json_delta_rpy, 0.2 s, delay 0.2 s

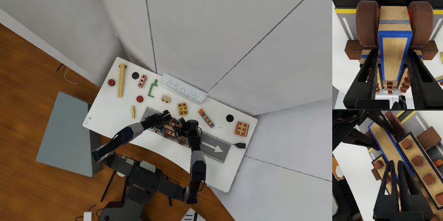R 372 -49 116, 2 70 -71, 74 -49 -46, 9. L 358 26 67, 0 -26 -97, 100 1 0, 40. Camera 330 -4 1430, 10 4 -99, 41 -91 0

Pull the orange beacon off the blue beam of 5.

{"right": {"position": {"x": 21.0, "y": -20.1, "z": -3.5}, "rotation": {"roll": 0.6, "pitch": -4.1, "yaw": 0.0}, "grip": 0.47}, "left": {"position": {"x": 6.8, "y": 1.0, "z": 18.7}, "rotation": {"roll": -2.5, "pitch": -3.0, "yaw": -2.7}}}
